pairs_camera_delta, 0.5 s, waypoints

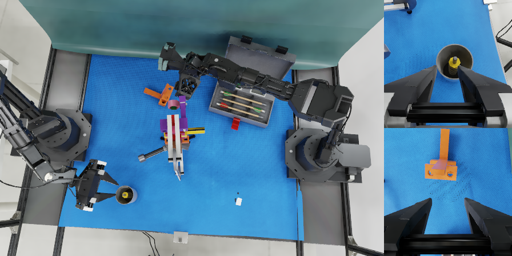R -44 -157 940, -43 11 90, 25 -94 24, 42. L -253 198 880, 69 33 64, -21 94 -25, 26. Camera 1047, 1 -25 -97

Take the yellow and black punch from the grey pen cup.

R: position x=+7 y=-4 z=+4 rotation rx=+0.2 ry=+0.7 rz=-0.3 grip=+1 | L: position x=-6 y=+12 z=+1 rotation rx=+0.1 ry=-1.0 rz=+2.0 grip=-1
